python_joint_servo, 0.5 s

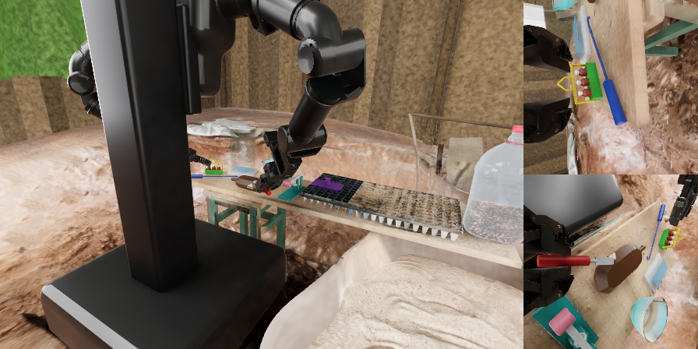R joints 41 -53 25 -112 -9 2 6, 149 -164 57, 41 58 -70, 82 -58 0, 18. L joints 38 32 -26 -102 -162 11 -33, 253 230 75, 86 4 -51, 2 99 10, 41. Camera -701 -649 447, 82 48 -32, 51 -86 0
right.servo_j([0.721, -0.919, 0.431, -1.947, -0.157, 0.033, 0.110])
right.gripper.move(0.018)
left.servo_j([0.660, 0.563, -0.458, -1.782, -2.825, 0.189, -0.581])
left.gripper.move(0.041)

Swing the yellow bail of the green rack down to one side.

right.gripper.move(0.000)
left.servo_j([0.559, 0.353, -0.537, -1.605, -2.884, 0.379, -0.785])
left.gripper.move(0.042)
